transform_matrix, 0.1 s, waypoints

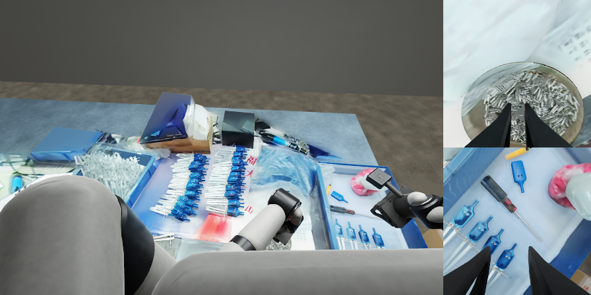R 378 -383 151, 42 6 -90, 53 -83 19, 38. L 355 -89 26, 8 -7 -99, -68 -73 0, 13. Base. Camera 63 58 763, 69 3 -73, 0 -100 -4
right matrix: 0.738 0.525 0.424 0.378 0.557 -0.829 0.058 -0.383 0.381 0.193 -0.904 0.151; gripper: 0.038
left matrix: 0.725 -0.684 0.076 0.355 -0.680 -0.729 -0.075 -0.089 0.107 0.002 -0.994 0.026; gripper: 0.013
base: 0.000 0.000 0.000

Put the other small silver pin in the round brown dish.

right matrix: 0.735 0.527 0.426 0.377 0.558 -0.828 0.060 -0.382 0.385 0.193 -0.903 0.152
left matrix: 0.721 -0.690 0.070 0.365 -0.687 -0.724 -0.062 -0.079 0.093 -0.003 -0.996 0.046; gripper: 0.018
base: -0.001 0.000 0.000
